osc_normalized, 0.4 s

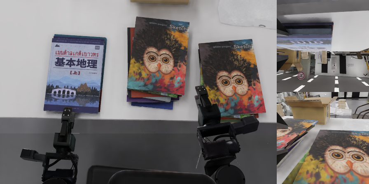R 382 -143 112, 84 23 -50, -48 -13 -87, 36. L 292 275 51, 99 2 -16, 16 1 99, 36. Camera 138 31 1152, 22 2 -98, 9 -100 0

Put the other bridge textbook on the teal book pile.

[0.000, 0.000, 0.000, 0.000, 0.000, 0.000, 0.31, 0.069, 0.004, -0.002, 0.000, 0.000, 0.000, 0.32]
